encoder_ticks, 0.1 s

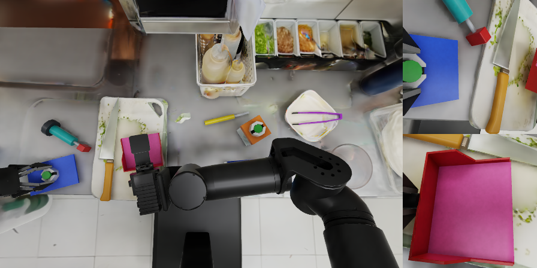R joints -56 -10 96 -104 -135 3 -71, 247 166 59, 7 29 -95, 22 -94 -27, 18. L joints -49 88 -107 -69 42 -41 -47, 246 492 38, 16 -62 -77, -96 -27 2, 44. Camera 293 -6 707, 14 -1 -99, 0 -100 1
1411,1938,3146,860,508,2079,1240,18,1488,3053,828,1258,2529,1579,1512,44

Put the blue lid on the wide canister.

1419,1943,3148,870,510,2070,1244,0,1488,3053,828,1258,2529,1579,1512,31
